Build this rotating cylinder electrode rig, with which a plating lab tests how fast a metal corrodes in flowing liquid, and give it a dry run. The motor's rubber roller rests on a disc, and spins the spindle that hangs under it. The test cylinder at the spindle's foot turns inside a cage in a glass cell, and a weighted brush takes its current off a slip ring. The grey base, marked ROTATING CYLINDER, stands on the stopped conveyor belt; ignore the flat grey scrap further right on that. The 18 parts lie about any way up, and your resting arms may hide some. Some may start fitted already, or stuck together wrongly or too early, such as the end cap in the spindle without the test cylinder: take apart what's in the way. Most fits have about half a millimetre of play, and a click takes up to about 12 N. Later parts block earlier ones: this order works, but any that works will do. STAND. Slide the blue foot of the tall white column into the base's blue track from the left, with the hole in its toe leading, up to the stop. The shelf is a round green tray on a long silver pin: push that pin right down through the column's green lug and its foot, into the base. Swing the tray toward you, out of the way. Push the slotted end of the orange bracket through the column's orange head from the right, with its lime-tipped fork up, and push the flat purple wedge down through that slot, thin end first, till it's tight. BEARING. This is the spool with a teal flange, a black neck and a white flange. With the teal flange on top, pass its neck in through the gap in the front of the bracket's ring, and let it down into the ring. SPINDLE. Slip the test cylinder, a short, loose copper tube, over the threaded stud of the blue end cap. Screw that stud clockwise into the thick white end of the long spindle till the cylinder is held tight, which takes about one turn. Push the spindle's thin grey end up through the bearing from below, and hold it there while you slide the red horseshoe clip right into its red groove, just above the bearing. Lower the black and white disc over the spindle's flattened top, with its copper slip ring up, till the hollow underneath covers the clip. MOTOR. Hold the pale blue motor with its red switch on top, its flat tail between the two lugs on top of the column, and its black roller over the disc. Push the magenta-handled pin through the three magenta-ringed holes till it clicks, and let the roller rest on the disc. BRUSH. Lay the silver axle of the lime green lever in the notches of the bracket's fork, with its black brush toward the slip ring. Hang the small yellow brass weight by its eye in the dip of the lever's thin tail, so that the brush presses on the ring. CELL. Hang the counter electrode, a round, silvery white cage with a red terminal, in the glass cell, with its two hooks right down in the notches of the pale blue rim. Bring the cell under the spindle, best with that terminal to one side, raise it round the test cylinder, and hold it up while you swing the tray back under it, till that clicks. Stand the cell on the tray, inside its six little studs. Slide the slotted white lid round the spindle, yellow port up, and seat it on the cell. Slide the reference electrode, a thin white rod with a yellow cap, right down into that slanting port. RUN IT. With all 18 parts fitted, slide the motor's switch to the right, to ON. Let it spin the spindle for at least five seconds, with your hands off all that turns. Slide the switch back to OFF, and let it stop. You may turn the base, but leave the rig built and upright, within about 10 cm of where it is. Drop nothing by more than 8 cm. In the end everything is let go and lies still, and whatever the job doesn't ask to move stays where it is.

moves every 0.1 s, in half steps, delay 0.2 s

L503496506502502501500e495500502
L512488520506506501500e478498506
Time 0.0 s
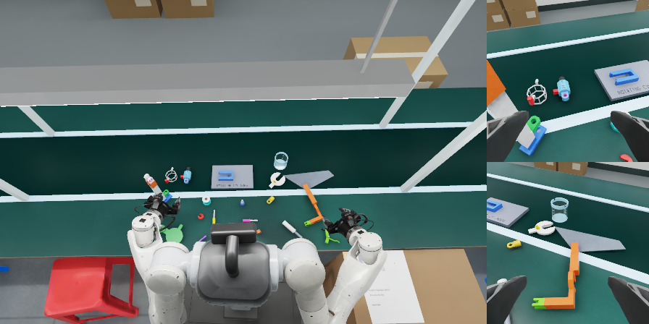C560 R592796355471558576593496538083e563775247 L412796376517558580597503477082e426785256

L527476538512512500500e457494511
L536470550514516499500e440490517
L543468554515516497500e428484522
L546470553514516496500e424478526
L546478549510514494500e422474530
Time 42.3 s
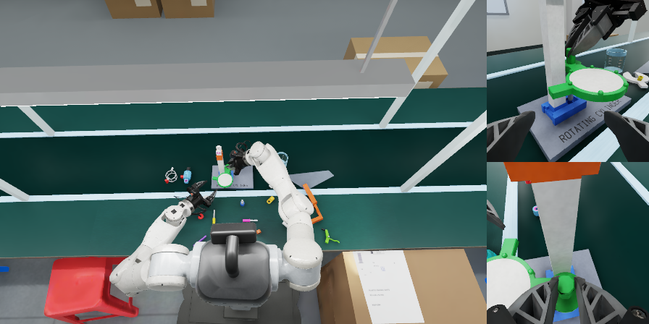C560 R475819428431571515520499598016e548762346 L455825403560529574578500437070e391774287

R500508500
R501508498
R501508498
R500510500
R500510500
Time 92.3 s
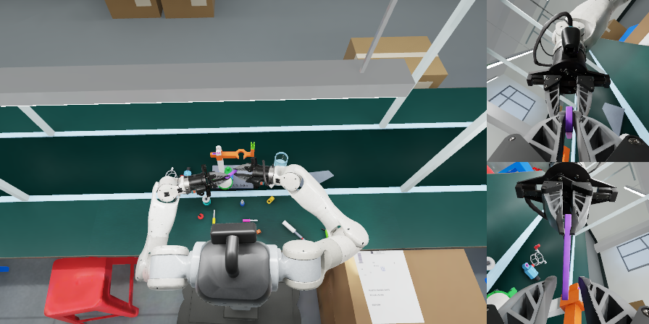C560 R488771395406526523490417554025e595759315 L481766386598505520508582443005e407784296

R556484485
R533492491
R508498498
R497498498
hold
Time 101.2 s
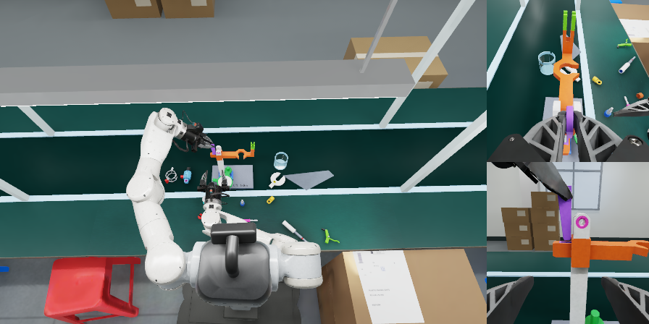C560 R461791406498507600600500502069e535788313 L462771427573569495500493400006e410727351

L496500500
hold
hold
hold
L498504503
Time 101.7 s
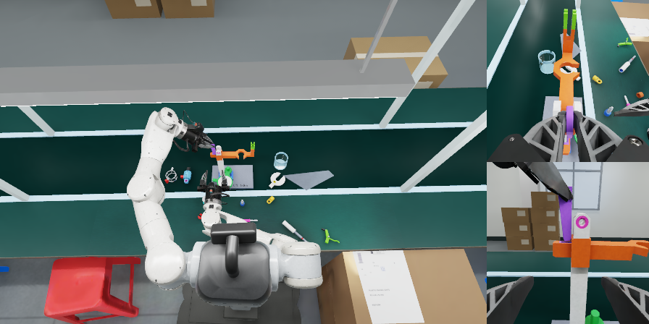C560 R462791406498507600600500502069e535788313 L462771427572569495501493400006e411727351

L497506505
L498508503
L498508499
L500506500
L499504502e510488506
L501504503e512486507
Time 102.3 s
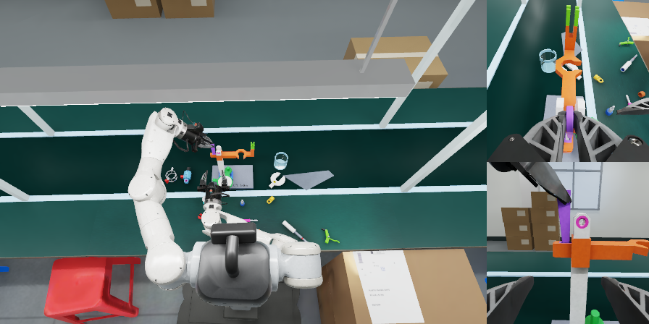C560 R462791406498507600600500502069e535788313 L461772428572569496501493400006e412727351

L495506504
L498504503
L498506503
L498506503
L498506503
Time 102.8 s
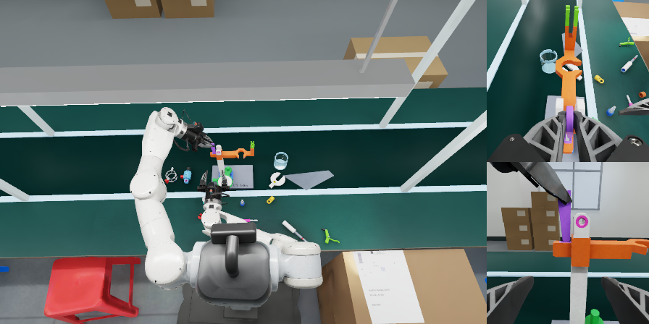C560 R462791406498507600600500502069e535788313 L462771429573568495501493400006e414725352

L498506503
L498506503
L499504502e513490505
L500502500e508490502
L497504498503502502495
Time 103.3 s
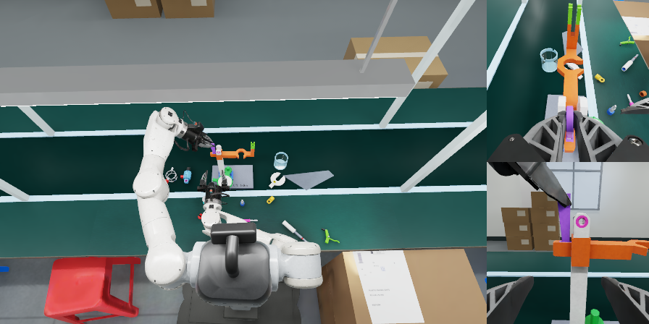C560 R462791406498507600600500502069e535788313 L462772429573568495501492400006e415725353

L500502496505502498495e475496491
L501500494507502499495
L501502494506502501495
L502500492506502501495
L502500492507500499495
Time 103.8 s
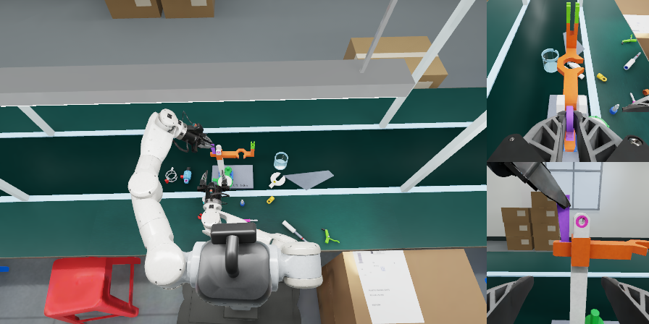C560 R462791406498507600600500502069e535788313 L461773429573569498500497400006e410723351

L502500492
L502500492504502500495
hold
hold
hold
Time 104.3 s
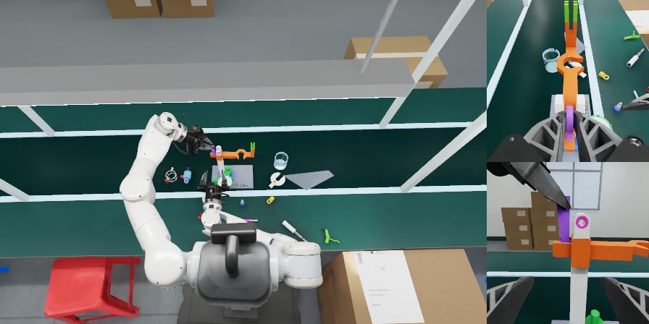C560 R462791406498507600600500502069e535788313 L461773427572569500500501400006e405723348

hold
L502502501
L502506501
L502510501
L500512500
L501512498
L501512498
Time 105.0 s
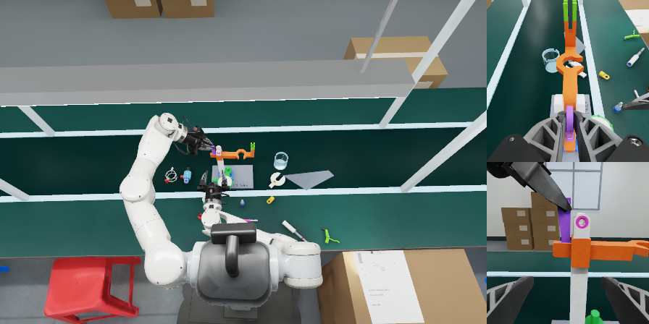C560 R462791406498507600600500502069e535788313 L462775427572569501500501400006e405723348

L501512498
L501512498
L500512500
L500514500
L501514498
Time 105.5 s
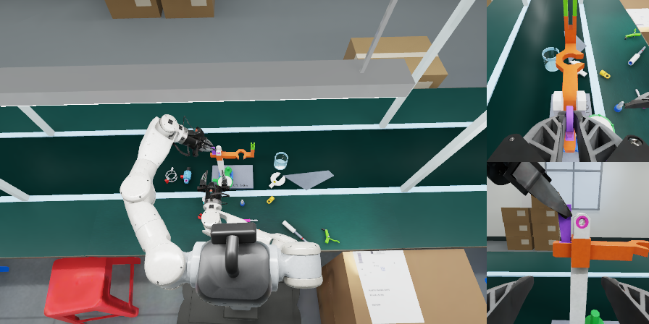C560 R462791406498507600600500502069e535788313 L462777427573569501500501400006e405724348

L501514498500498500495e498494499
L501512498e498492499
L498512499
L501512498
L501512498
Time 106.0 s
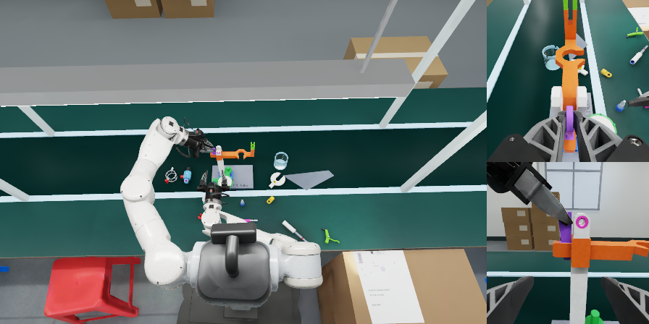C560 R462791406498507600600500502069e535788313 L462779427573569501500502400006e405724348

L501512498
L501514498
L501514498
L501514498
L501510498
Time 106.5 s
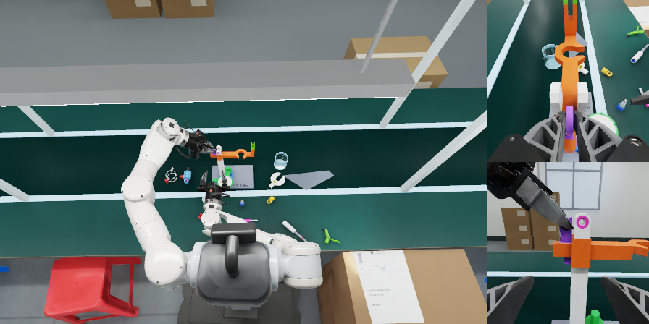C560 R462791406498507600600500502069e535788313 L462781427573569502501502400006e405725348

L501510498
L502510497
L502510497
L502510497
L502510497
L502510497
L502510497
L502514497
L502518497
L502522497
L501526494
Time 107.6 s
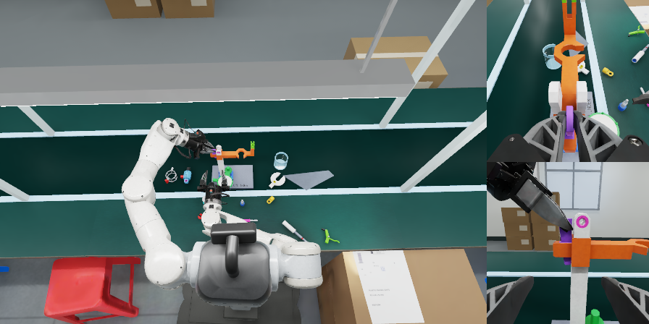C560 R462791406498507600600500502069e535788313 L462782428573568502501502400006e405725348

L501524494
L502524492
L500524491
L500524491
L500524491
L500524491
L500524491
L502524492
L501516494497502501495
L500508496498502499495
L500510496
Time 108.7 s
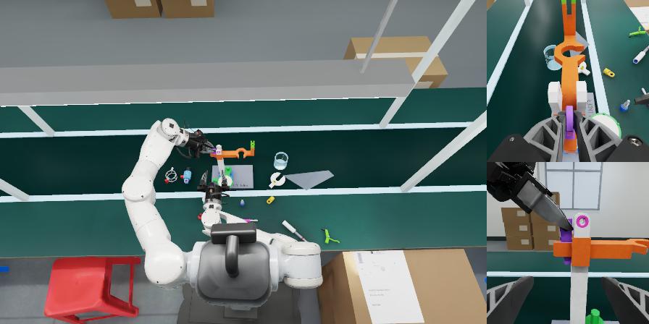C560 R462791406498507600600500502069e535788313 L462782428574568502500503400005e405725348

L502510497
L502510497
L500510496
L500510496
L500510496
L502510497
L502510497
L500510496499500502516
L500510496499500502516
L500508496500500500512
hold
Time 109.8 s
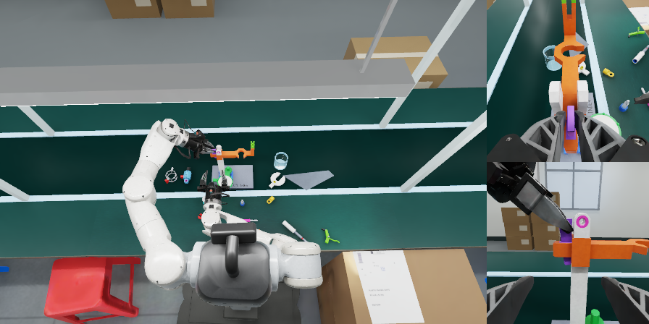C560 R462791406498507600600500502069e535788313 L462783427574568502500502400019e406726348

hold
hold
hold
hold
hold
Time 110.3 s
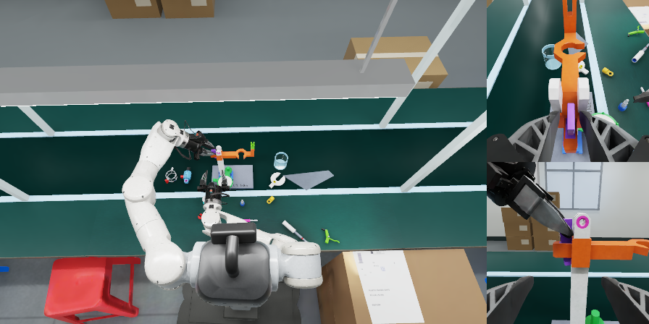C560 R462791406498507600600500502069e538788313 L462783427574568502500503400020e403726347

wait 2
R520498497497498501500 L479480500
R540498497496496500500 L460462498
R561498497494494499500 L448482483500488500500
R569496495492490498500 L449514460497478501500
R593492492489488499500 L466560433495472502512
R612490491488486498500 L486588422497468501512
R623488493488484498500 L493604409495468502517
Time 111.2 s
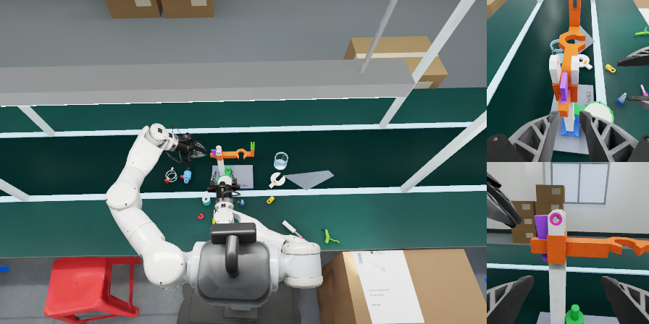C560 R477791405490515598599499510069e555786310 L450783422572568514517503401025e391725336

R621486492488484498500 L495600410493468501511
R621484492489484496500 L493598414494466499516
R621486492489484496500 L488600414496464500511
R624486491489486496500 L489600412496466500513e474526431
R622486490489486496500 L491600413494466499508e482526442
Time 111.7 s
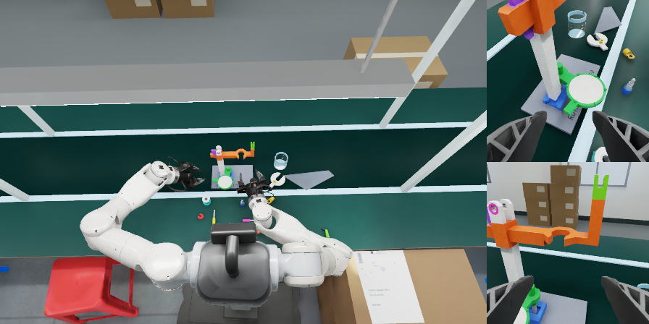C560 R508790403475528593597499526069e588769302 L445809403563569537549502413051e376730315

R621486492489484496500 L492586427494470499505
R623488493487484495500 L494572437496474500500
R610492495490488494500 L494552453497482501500
R596496496492490493500 L495540463496488500500
R568500497494492494500 L498518483498494499500
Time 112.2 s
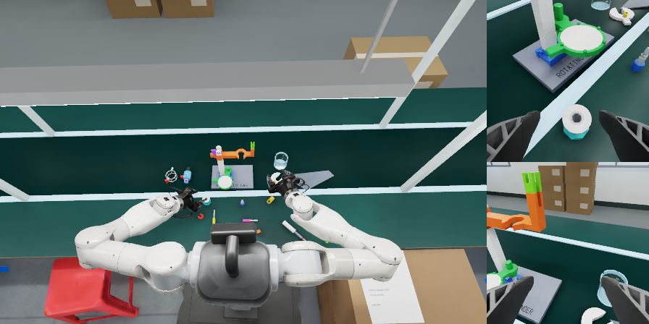C560 R537787401463538585592501540069e610735294 L442829386551570550570500428060e372735304

R551500499496496495500 L500510491
R524500497
R510502499 L499504497
L499502497
L499502497
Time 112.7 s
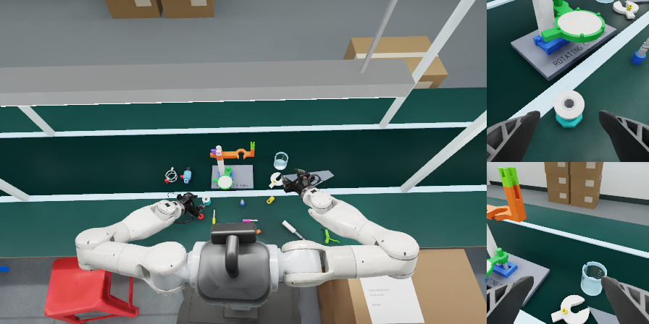C560 R547786400461542582590500543069e612717293 L442831385550570551572499430060e373736305

L499502497
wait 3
L512522511500498500500
L523540524500496500500
L523538524
L512526520
L509520516
L509518516
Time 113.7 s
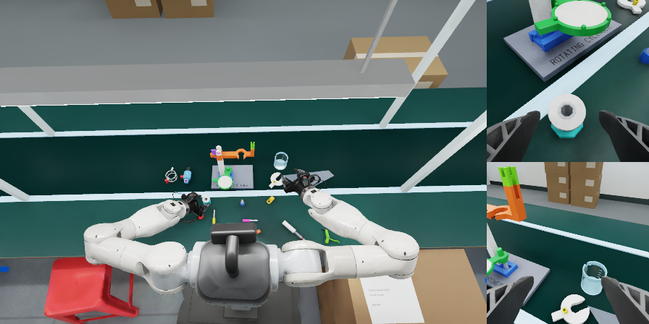C560 R547786400461542582590500543069e612717293 L446838388550570551573499431060e375740310

L506510510500498500460
L502502505500498500460
L501500503500498500460
L501500503500500500461
L499500502500500500461
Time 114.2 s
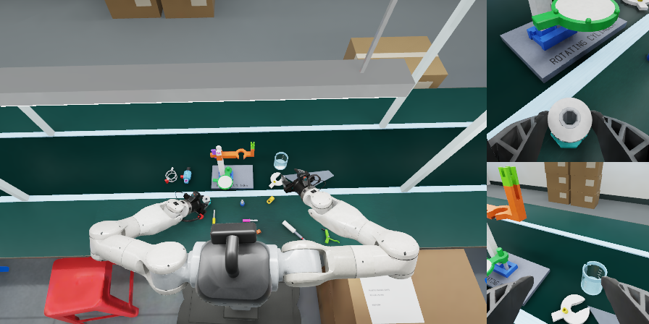C560 R547786400461542582590500543069e612717293 L447840390549570552573499432039e377742312

L499500502500500500461
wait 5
R491498500495498509500 L500472500
R482496499492498518500 L500444500
R477490501493500526500 L515418506506498490490
R470488500490498531500 L529410505510496483490
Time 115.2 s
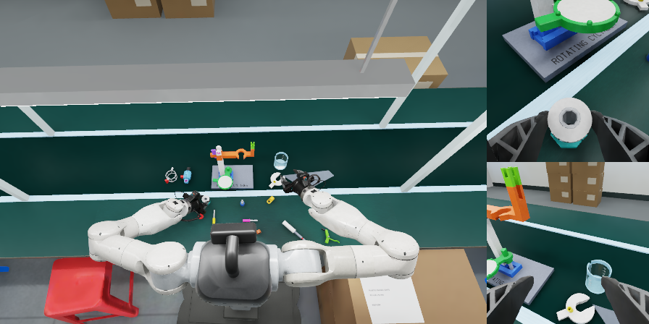C560 R545787399457542580589508544069e612718293 L446836390548571551574499432039e376741310

R460486498487498541500 L545412505516494468490
R453482499484498550500 L560414508521492454490
R449482497482496554496 L560426503520490452490
R452484496482498554500 L560426503520490452490
R449484497482498554495 L558426502521490450490
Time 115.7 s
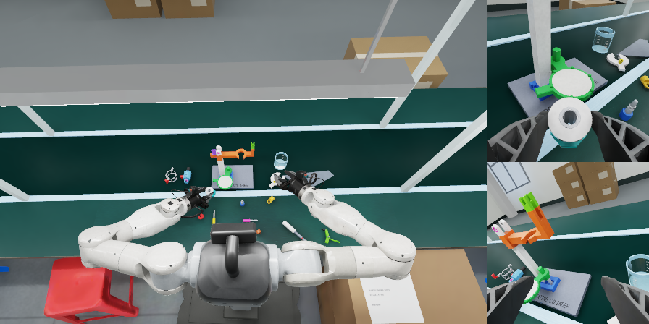C560 R534783398440532573577548542068e611725293 L457814393562545564576485437039e374738306

R448486494480496553500 L557424504523490451490e511538501
R449484497482496554500 L558426502522490453490e517546507
R449484497482498554500 L555426503520490452490
R450486495480498553500 L554428505520490452490
R448486494480496553500 L553426507520490452490
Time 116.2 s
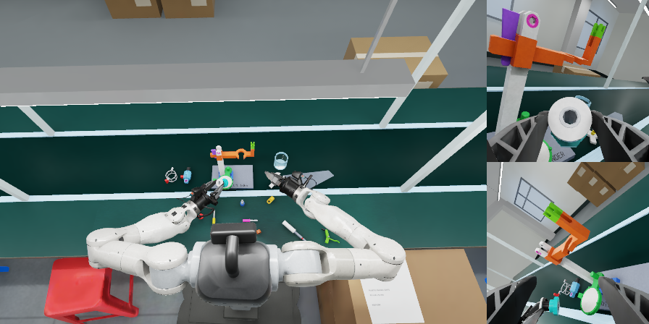C560 R520779396427511567541586531064e609740294 L472794394566501575570464439039e378748308

R448486494482496554500 L552428506520490452490
R448486494482496554500 L551428508522488453490e557584504
R455490495483498548500 L545438505518490460490e559586492
R463492498484498541500 L535448503513492464490
R474494497489498528500 L523460504510494474490
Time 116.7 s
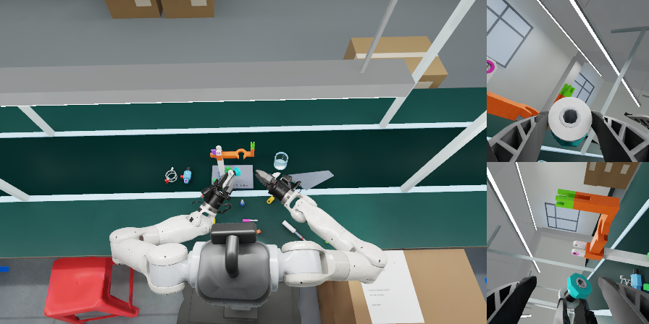C560 R507774395426486565495599516064e602757294 L486775396551462577557448436039e389764312

R482496499492498518500 L517472503508496482490e538542485
R491498500497500510500 L506486501505496491490e522530480
hold
hold
L498496499
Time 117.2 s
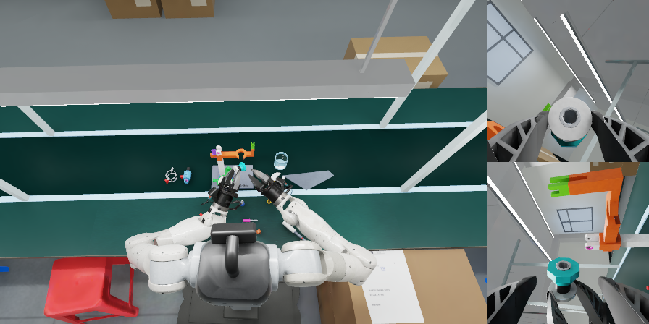C560 R503773394428479566480598510064e597764294 L489770396542451576552444435039e397774310

L498496499
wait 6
R481488514506492501500
R463476530514486503500
R467476534511490504500
R476484528
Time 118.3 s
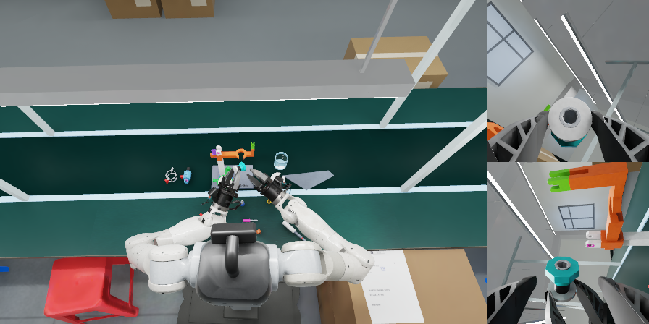C560 R499771396424475561478597513064e595766297 L489769396542451576552444435039e397774310

R479492521
R480492516
R488494509501500498460
R496496503501500498460
R500498500500500500460
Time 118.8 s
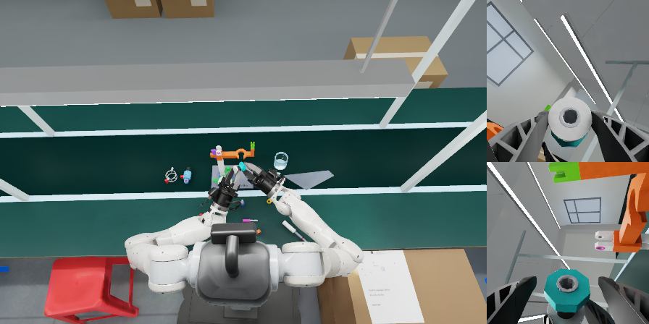C560 R494769401424473559477596514050e590771302 L489769396542451576552444435039e397774310

R502496501502500501460
R502496501502500501461
R502496501500500500461
R500496500
R500496500
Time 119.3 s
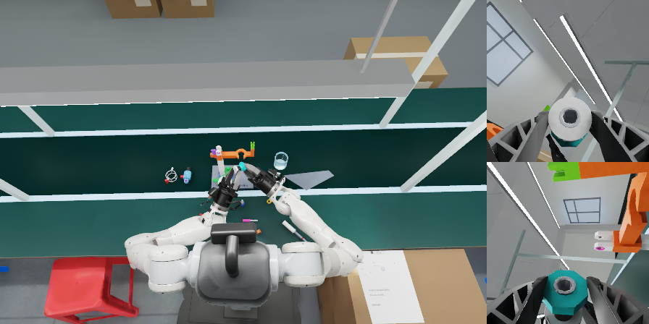C560 R494769401424474559478596514040e590771302 L489769396542450576552444435039e397774310

hold
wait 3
L499502502500500500514
L499502502500500500514
L499502502500500500512
R500504500 L501498498
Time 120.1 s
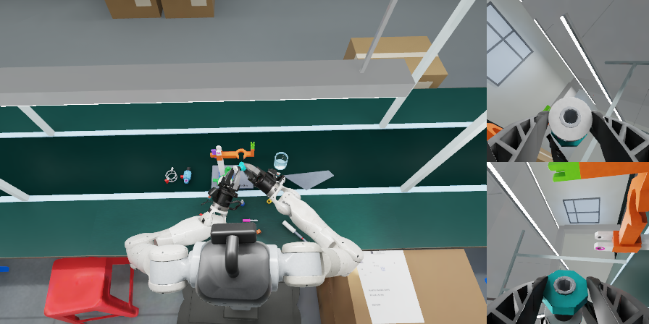C560 R494768401424473559477596515040e590771302 L489769397542451576552444436050e397774310

R500506500 L502496497
R500506500 L502498497
R500506500 L501498498
R500504500
hold
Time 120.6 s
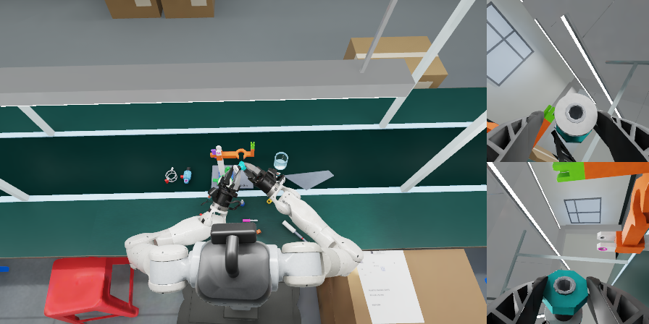C560 R494768401424473559477596515040e590771302 L489769396542450576552444435052e397774310

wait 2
L490512481
L480524462
L478534453e489514441
L474530456
L484520475
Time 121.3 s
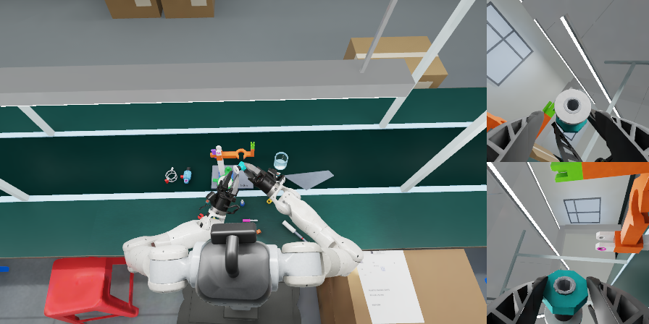C560 R494769401424473559478596514040e590771302 L486773390542450576551444435052e396774306

L494504494
L499496502
hold
hold
R499504502502504492490 L498506508502502508500
